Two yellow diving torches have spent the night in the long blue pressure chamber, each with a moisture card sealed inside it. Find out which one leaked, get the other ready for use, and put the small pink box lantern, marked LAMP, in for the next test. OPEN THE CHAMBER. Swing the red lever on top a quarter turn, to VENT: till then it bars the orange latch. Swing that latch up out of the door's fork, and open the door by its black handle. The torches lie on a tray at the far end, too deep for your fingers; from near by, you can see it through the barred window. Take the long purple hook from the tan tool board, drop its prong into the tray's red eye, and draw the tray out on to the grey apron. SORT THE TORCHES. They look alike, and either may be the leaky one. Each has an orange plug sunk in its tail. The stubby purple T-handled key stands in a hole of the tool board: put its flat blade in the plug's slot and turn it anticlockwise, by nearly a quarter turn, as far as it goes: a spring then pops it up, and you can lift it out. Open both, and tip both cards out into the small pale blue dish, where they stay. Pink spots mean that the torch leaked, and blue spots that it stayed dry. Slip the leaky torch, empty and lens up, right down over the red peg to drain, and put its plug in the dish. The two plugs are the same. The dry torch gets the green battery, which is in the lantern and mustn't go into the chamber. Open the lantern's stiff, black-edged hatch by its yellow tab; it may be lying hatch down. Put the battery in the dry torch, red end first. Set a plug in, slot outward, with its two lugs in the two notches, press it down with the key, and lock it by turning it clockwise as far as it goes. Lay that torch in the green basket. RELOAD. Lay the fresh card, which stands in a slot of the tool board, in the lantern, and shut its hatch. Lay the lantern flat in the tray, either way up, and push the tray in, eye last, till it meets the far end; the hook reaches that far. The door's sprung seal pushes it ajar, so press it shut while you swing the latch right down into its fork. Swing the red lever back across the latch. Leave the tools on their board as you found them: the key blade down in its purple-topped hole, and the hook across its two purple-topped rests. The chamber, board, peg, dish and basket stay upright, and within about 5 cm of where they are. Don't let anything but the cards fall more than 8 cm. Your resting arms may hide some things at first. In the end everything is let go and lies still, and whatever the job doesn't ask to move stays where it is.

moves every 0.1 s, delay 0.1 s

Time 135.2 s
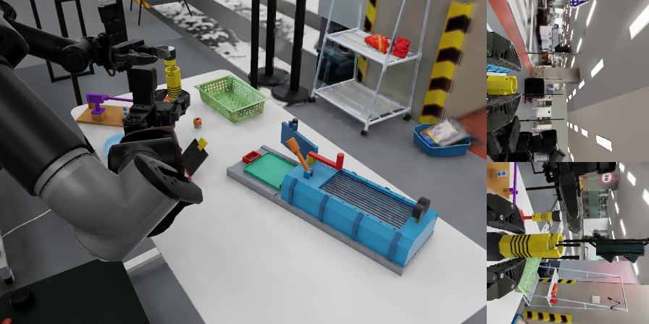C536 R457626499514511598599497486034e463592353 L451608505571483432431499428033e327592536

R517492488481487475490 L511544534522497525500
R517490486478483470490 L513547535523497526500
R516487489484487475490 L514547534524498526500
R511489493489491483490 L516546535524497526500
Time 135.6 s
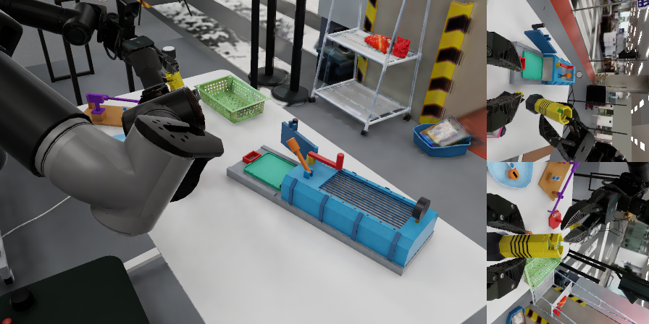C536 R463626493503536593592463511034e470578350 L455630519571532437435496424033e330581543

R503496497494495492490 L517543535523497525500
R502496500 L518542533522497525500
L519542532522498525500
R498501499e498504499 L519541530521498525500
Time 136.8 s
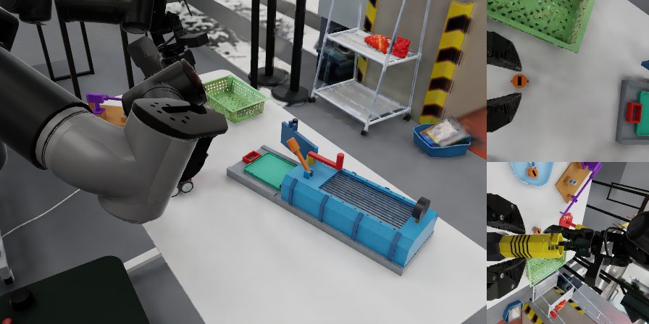C536 R464624492502543590587454520034e472574350 L464665543531593478442500418033e366584543

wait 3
L501508500
L501516500
L499521500
L498521500
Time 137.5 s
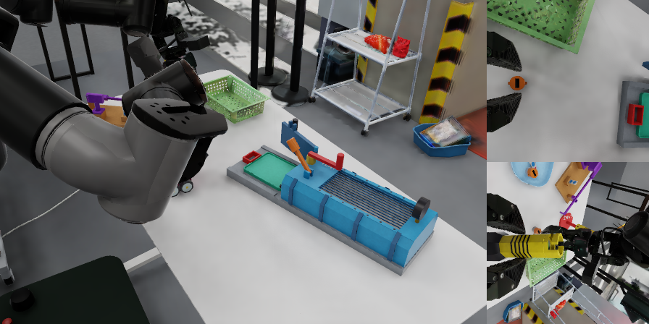C536 R464624492502543590587454520034e472574350 L465669544532592478442501419033e367586542

L498517499
L498514499
L499508499500500501467
L499504500500500501467
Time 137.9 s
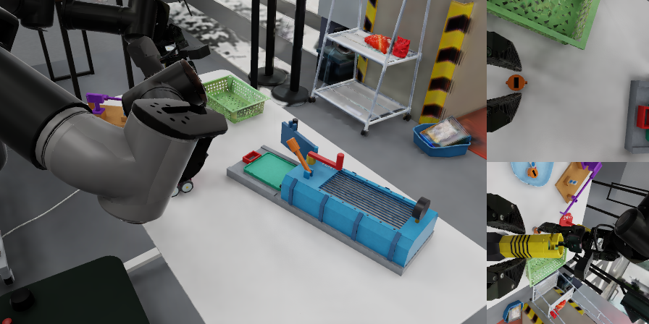C536 R464624492502543590587454520034e472574350 L464674544531593478442500418024e367588540

L499501500500500500476
L499501500500500500477
L499501500500500500477
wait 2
L499487500
L499473500
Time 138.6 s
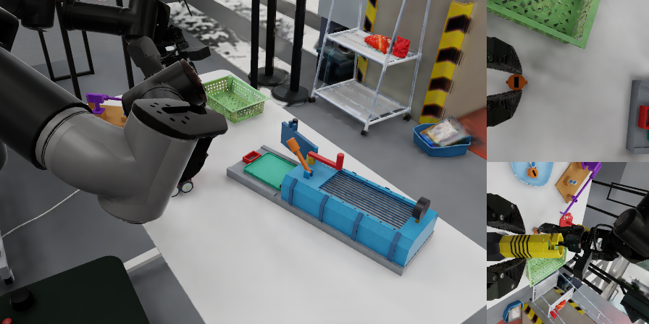C536 R464624492502543590587454520034e472574350 L463673543530593478442500418024e366587541

L500455492500504495490
L498445484499508491490
L492441474498512488490
L488441467498515486490
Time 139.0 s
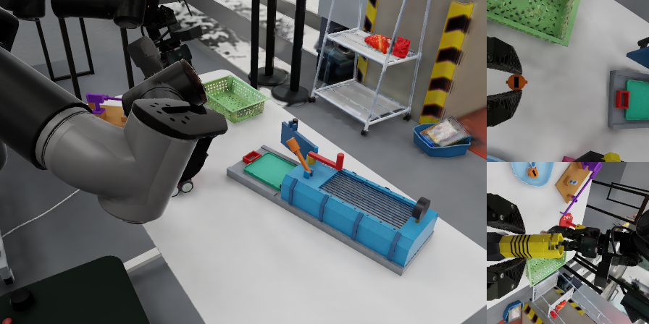C536 R464624492502543590587454520034e472574350 L462653536537589473434504425024e357581545

L487441465498516485490
L487441464498516484490
L486442465498516484490
L485443466498516485490
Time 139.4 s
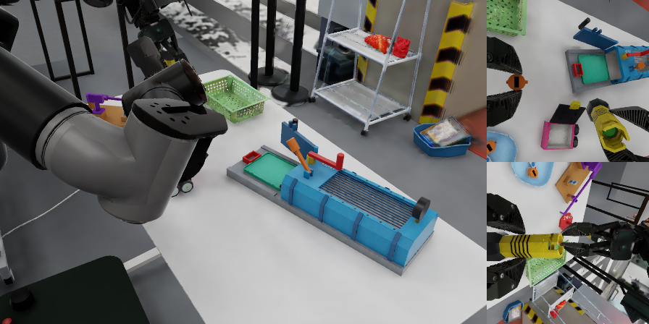C536 R464624492502543590587454520034e472574350 L456629521548578459421518442024e342572549

L486443466498516485490e473481500
L487442466498516485490e476482499
L488449468498514487490
L489456472499512488490
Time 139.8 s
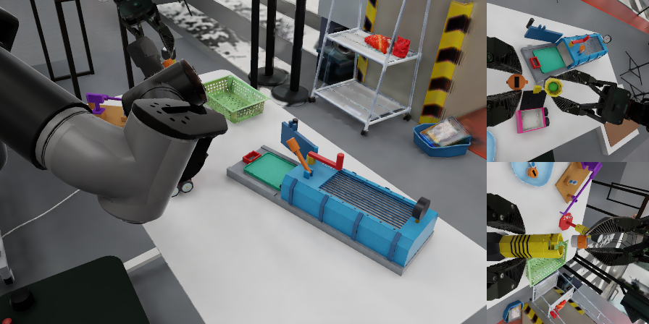C536 R464624492502543590587454520034e472574350 L451606506552565445415533460024e332565549

L497477479499508492490
L504495486500505495490
L508508489500503498490
L510514492
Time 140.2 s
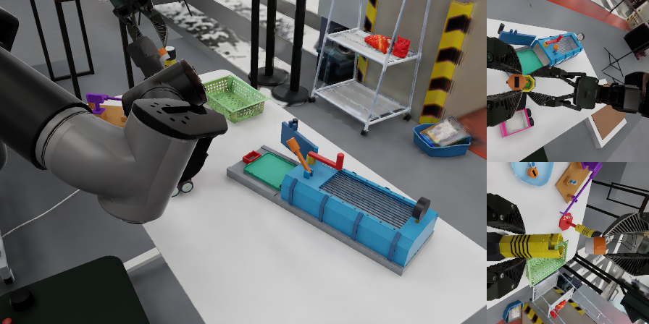C536 R464624492502543590587454520034e472574350 L451601500552561440415540467024e331564549

L506510495
L502503498
hold
hold
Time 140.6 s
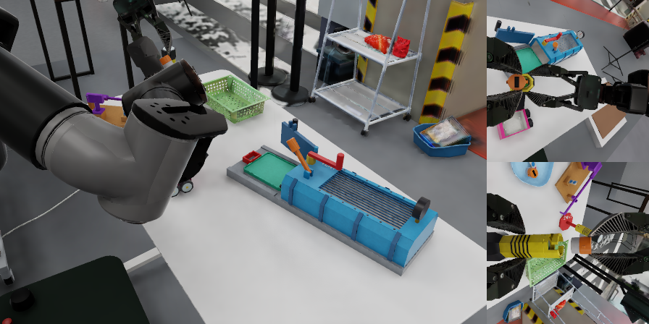C536 R464624492502543590587454520034e472574350 L453604499551561440414540467024e334568549

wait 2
L501501497
L502502494501500501490
L502503492501500502490
L502501492501500502490
L501500495
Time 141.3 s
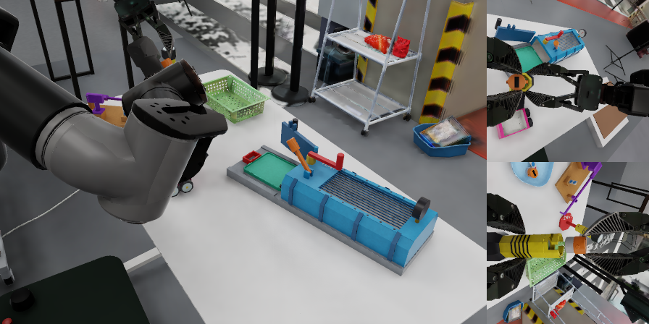C536 R464624492502543590587454520034e472574350 L453606497550563441414538467024e335569549

L501498497
hold
hold
hold
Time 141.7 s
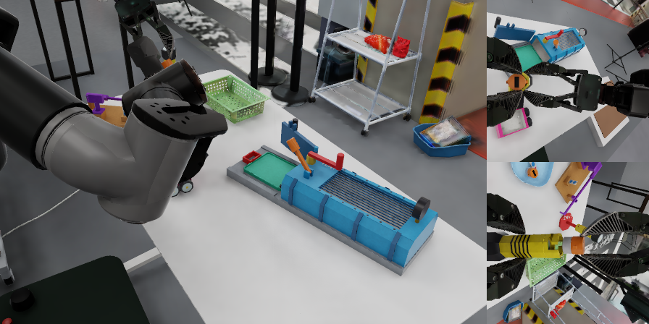C536 R464624492502543590587454520034e472574350 L454606496550563441414538467024e336569549

hold
L500500500
L500501500501500499490
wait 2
L501503500
L502504499
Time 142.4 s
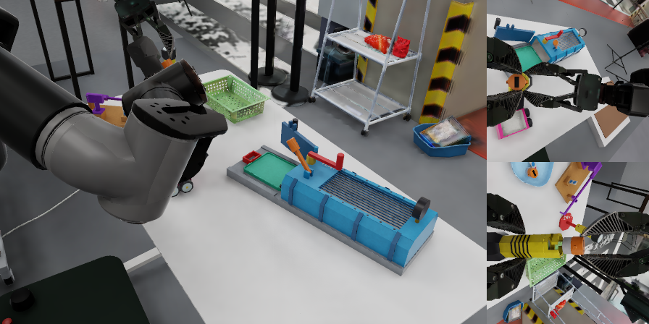C536 R464624492502543590587454520034e472574350 L454606496551563441414539468024e337570549

L504506498
L505507498
L505508498
L504508498
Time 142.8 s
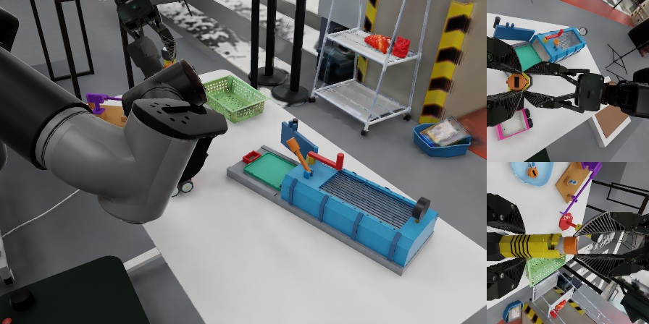C536 R464624492502543590587454520034e472574350 L455608495551563441414539468024e338571549

L504507498
L504505498
L502503499
hold
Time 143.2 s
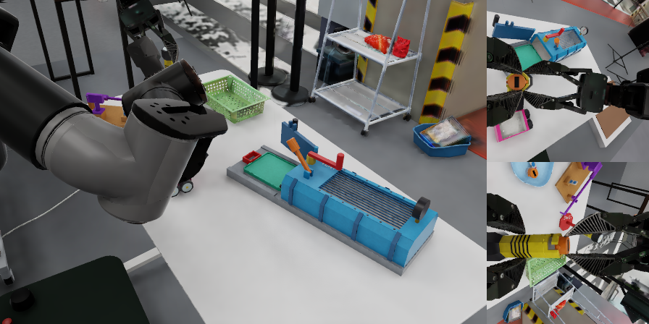C536 R464624492502543590587454520034e472574350 L456610494550563441414539468024e339573548

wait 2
L501500500500500500514
L500500500500500500510
L500500500500500500508
hold
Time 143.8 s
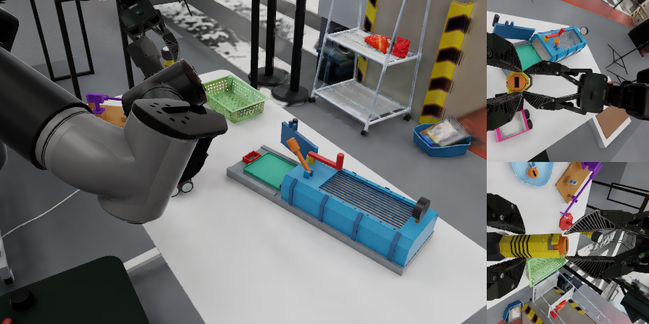C536 R464624492502543590587454520034e472574350 L456610494551563441414539468032e339573548

hold
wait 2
L494493507
L488486514
L482491521501496503505
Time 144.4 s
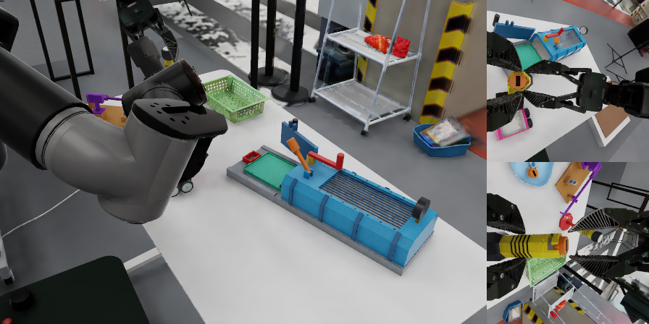C536 R464624492502543590587454520034e472574350 L454608497550563441414539468033e336569549

L478499523502492506505
L467515529504486511500
L458527535505480516500
L453533536505478519500
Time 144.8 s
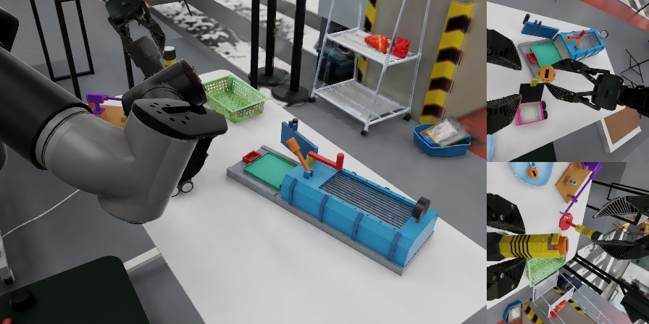C536 R464624492502543590587454520034e472574350 L444611507551571451416529454037e327559548

L453533536505479518500
L452533536505479518500
L451534536505478519500
L452533535505478519500
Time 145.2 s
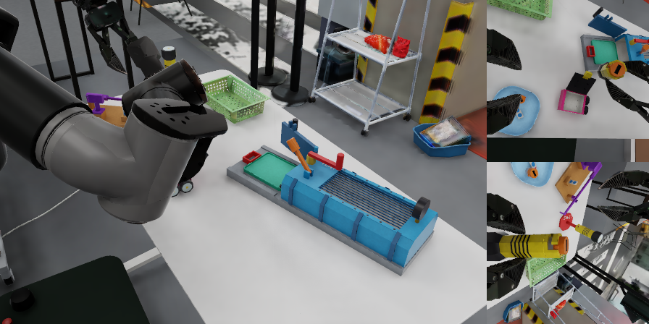C536 R464624492502543590587454520034e472574350 L425625523542586473430512430037e318546546

L453533535505478519500
L454533535505478518500
L456532535504478518500
L456531534504478518500
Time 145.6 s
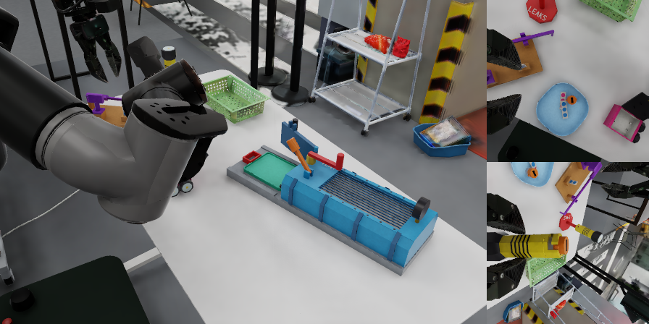C536 R464624492502543590587454520034e472574350 L405639538523597491455502411037e318547546

L458531532504479517500
L468523524502484513500
L478517516501489509500
L490508508501495504500
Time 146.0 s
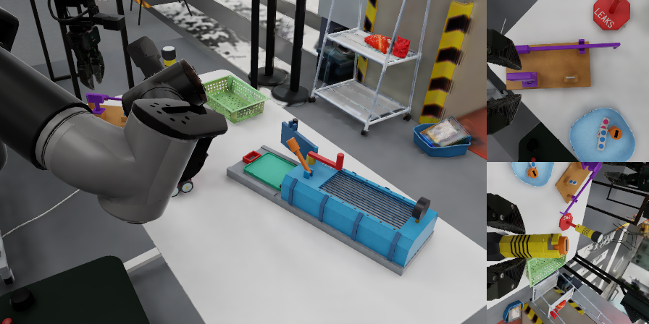C536 R464624492502543590587454520034e472574350 L388650551501600500481501402037e323554548

L497503500
hold
hold
L500508501498500500500
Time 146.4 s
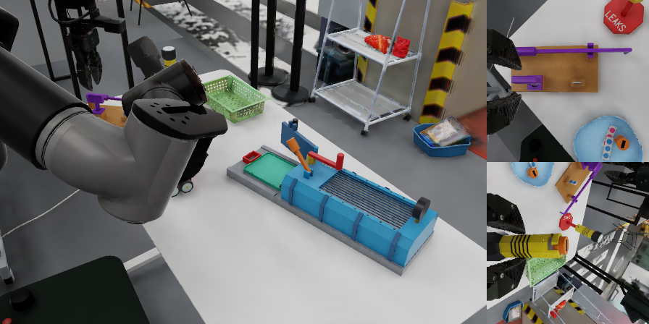C536 R464624492502543590587454520034e472574350 L387651552500600500482500402037e323556548

L500516503496501500500
L498521502496501500500
L498521499
L498518498
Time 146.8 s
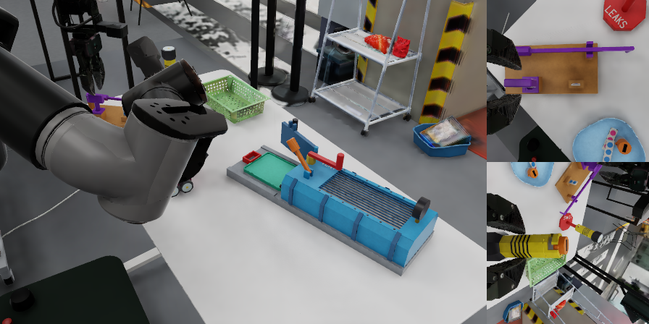C536 R464624492502543590587454520034e472574350 L388657553501600497481497402037e323557548

L499516498
L500509499500500500463
L499503499500500501463
L500500500500500500473
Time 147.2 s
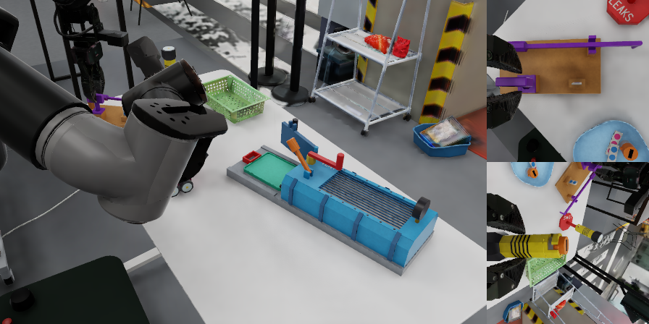C536 R464624492502543590587454520034e472574350 L387662552500600496481496402020e324559548

L501500502500500500488
L501500501500500500488
L501500501500500500488
hold
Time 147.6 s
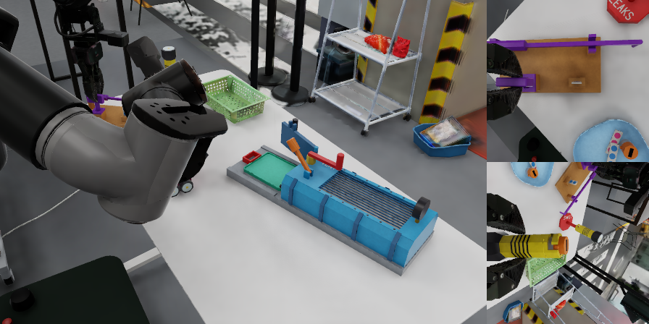C536 R464624492502543590587454520034e472574350 L387662552500600496481496402013e324559548

hold
L500487501
L500474501
L502463501
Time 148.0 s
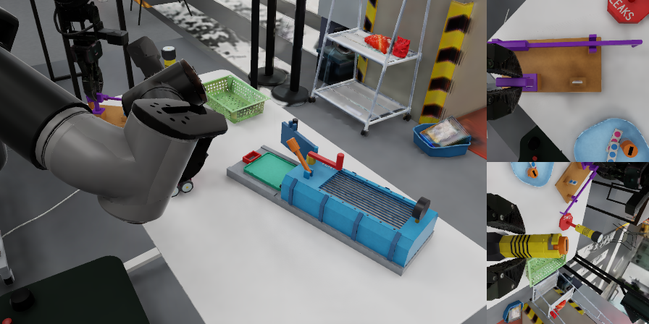C536 R464624492502543590587454520034e472574350 L387657552500600496481496402013e324558548

L504459500
L514459491498497496490
L524460483496495494490
L533458478495493492490
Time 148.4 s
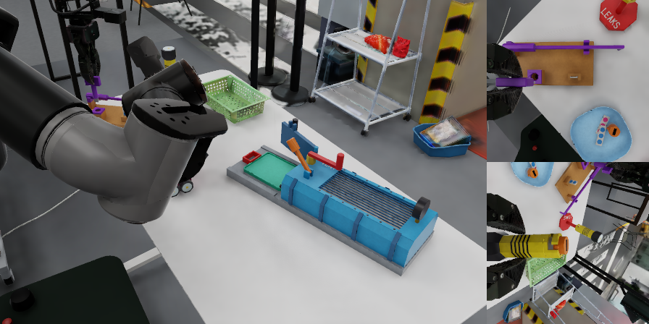C536 R464624492502543590587454520034e472574350 L391642548503600492485493401013e324554548

L542456471494491490490
L542455471493491491490
L543453469493491491490
L544452468493490490490
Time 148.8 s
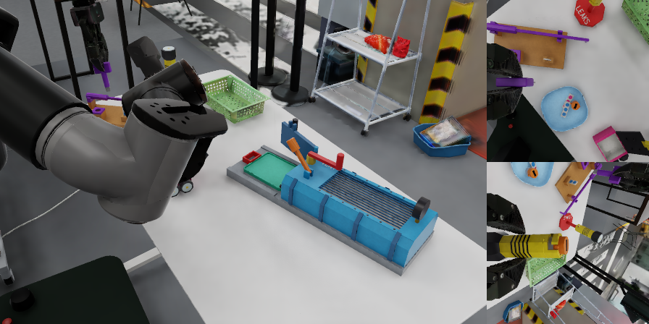C536 R464624492502543590587454520034e472574350 L406625535517597484495485401013e329553550

L543454467492490490490
L540458468492491491490
L539459467492492491490
L538459466492492491490
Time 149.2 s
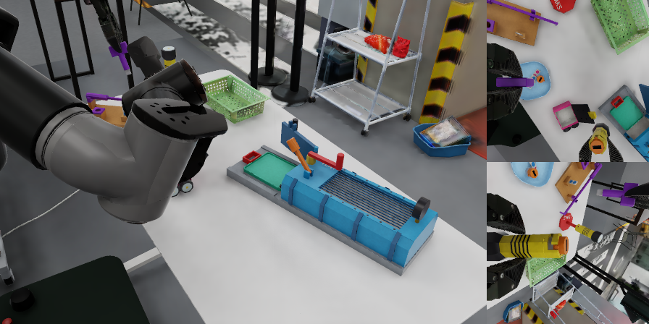C536 R464624492502543590587454520034e472574350 L421609523531592478506474404013e333552551

L537458466492492491490
L535462467493493491490
L534465468494493492490
L528481474496496494490
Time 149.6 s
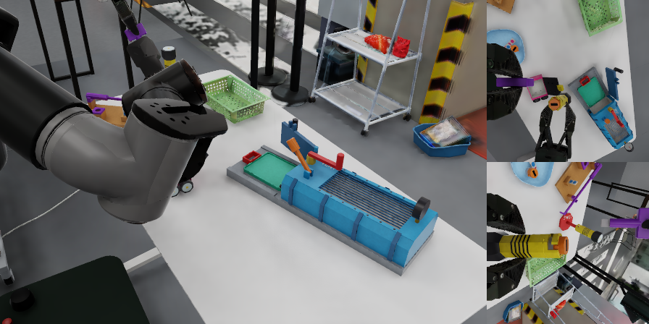C536 R464624492502543590587454520034e472574350 L437593510545585473515463408013e338551552

L522496480498498496490
L515508486
L510514489
L504510493
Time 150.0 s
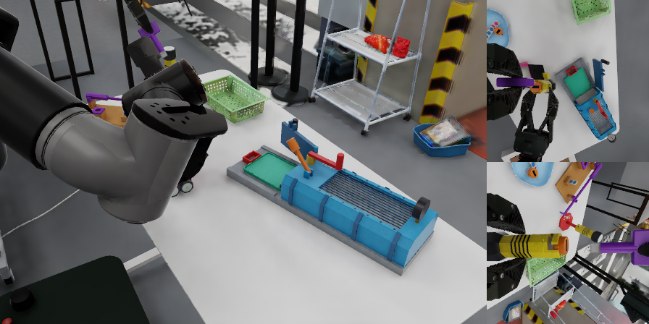C536 R464624492502543590587454520034e472574350 L446593503550582473517460410013e343552552

L500503495
L500500497
L500500497
L500500497
hold
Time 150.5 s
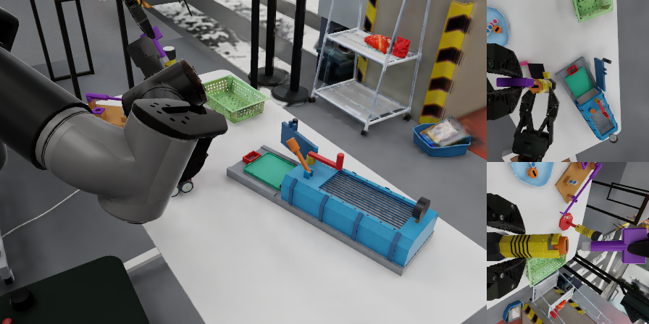C536 R464624492502543590587454520034e472574350 L446594502550582472516460410013e344553552

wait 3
L502502498500502499490
L504505495500504499490
L504506494501504499490
L504506494501503499490
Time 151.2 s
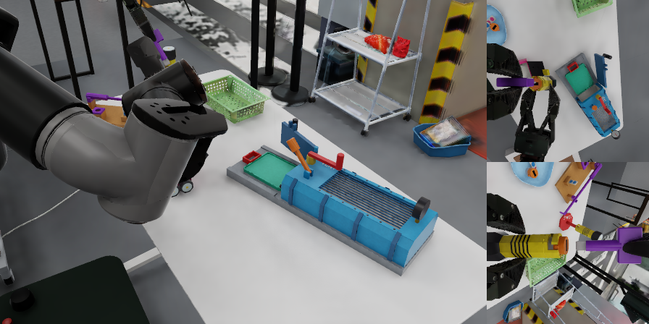C536 R464624492502543590587454520034e472574350 L447595501550582471512460409013e345553553

L502504496
L500501499
L501502500
L502504499
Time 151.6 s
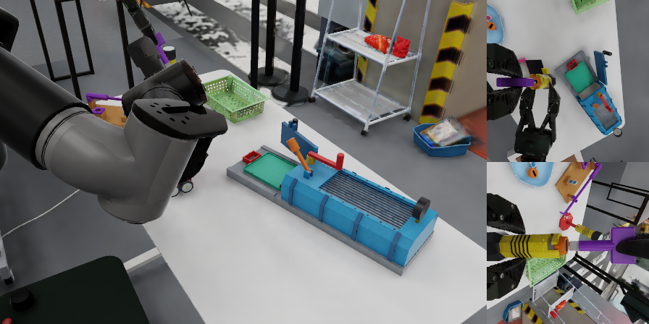C536 R464624492502543590587454520034e472574350 L448597499550581470510460409013e347554553

L503506498
L504508497
L504509497
L504508497
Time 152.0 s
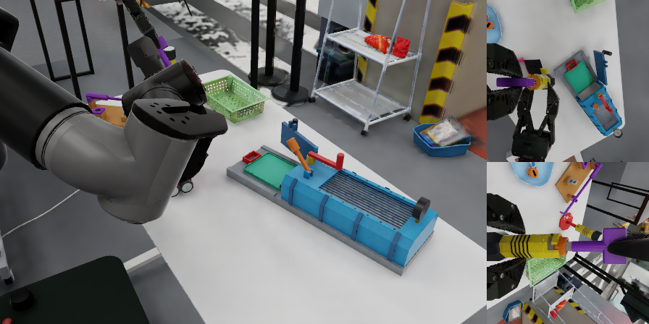C536 R464624492502543590587454519034e472574350 L450599499550581470510460409013e348555553

L503507497
R499499501 L503507497
R498498502 L501505498505509498490
R497497502 L500503499510517495490
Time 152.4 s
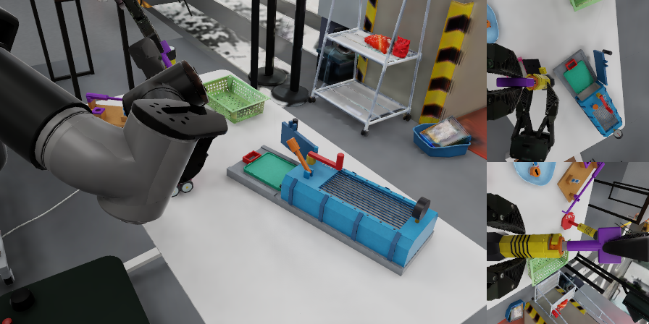C536 R465625491503543590587454519034e471574350 L451601498550581470508462408013e350556553

R498496502 L501499500515524492490
R499496502 L501499500518530490490
R500498501500500500467 L501498500519532489490
R500499500500500500468 L501498499519531489490
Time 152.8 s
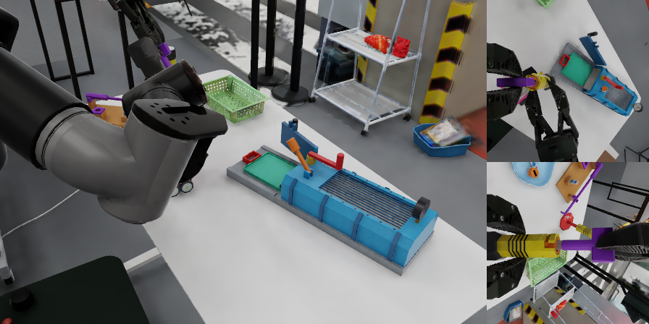C536 R465624492502543590587454519033e472574350 L451602498548582470462489408013e356556552

R500500500500500500468 L500498498519531488490
L500498498519532488490
L499498498521534488490e476488503
L498498498524539486490e468482503
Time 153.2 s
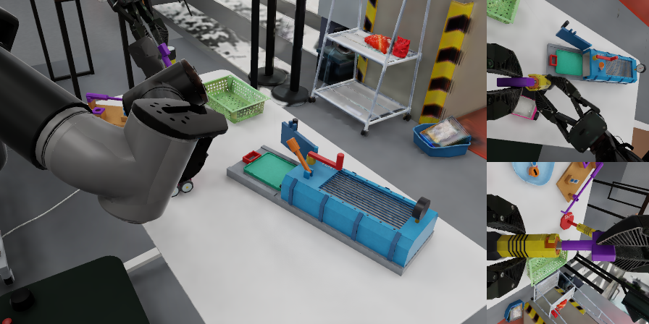C536 R465624491503543590587454519033e472574350 L452602498549582470431515429013e356557552

R496500500 L496499498526542485490e465485502
R495501500 L494501498528544486490e466491500
R494502500 L493502499523535489490e475495499
R494504499 L494504499517525493490e483498499
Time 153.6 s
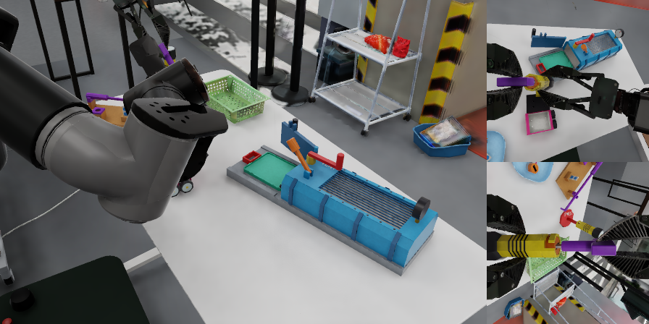C536 R466623492504542591587453518033e472574350 L453600498550582470414542471013e348554553

R496504499 L497504500501500501490
R498502499 L499502500489483506490
L500499500489481506490
L501498500490484505490
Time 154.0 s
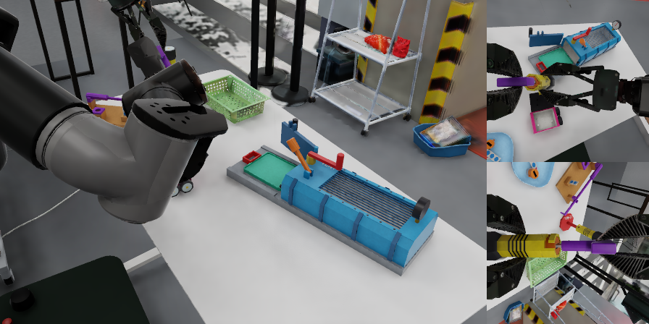C536 R464624492502543590587455520033e472574350 L451602498549582471414538465013e347553553

L499495501495491503490
L497491503
R502501500 L493485505
R504503499 L490481507
